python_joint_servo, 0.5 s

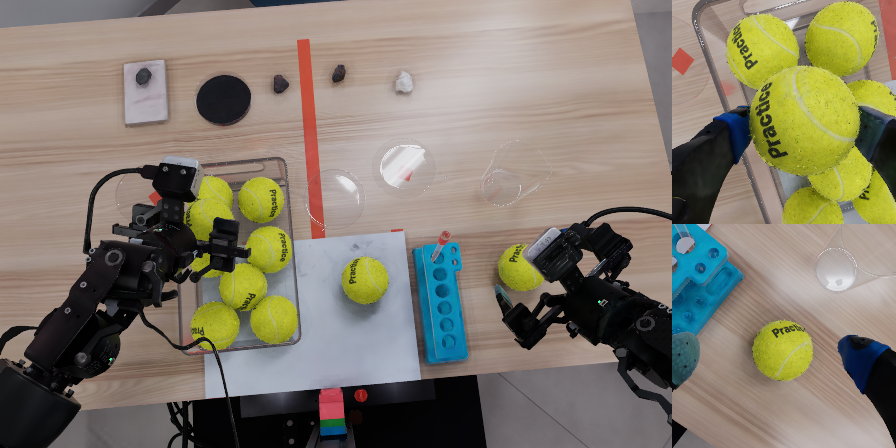R joints -7 87 -49 104 50 -2 1, 213 -260 122, 55 27 -79, 60 -79 15, 91. L joints -19 -44 45 95 -53 18 49, 305 140 107, 43 -22 -87, -29 -95 10, 62. Camera 128 -10 816, 22 -2 -97, -9 -100 0
right.servo_j([-0.129, 1.511, -0.853, 1.813, 0.876, -0.040, 0.009])
right.gripper.move(0.091)
left.servo_j([-0.328, -0.767, 0.778, 1.663, -0.931, 0.314, 0.857])
left.gripper.move(0.062)

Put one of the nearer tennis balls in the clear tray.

right.servo_j([-0.156, 1.464, -0.879, 1.693, 0.899, -0.010, 0.077])
right.gripper.move(0.092)
left.servo_j([-0.353, -0.661, 0.827, 1.568, -0.880, 0.330, 0.827])
left.gripper.move(0.047)
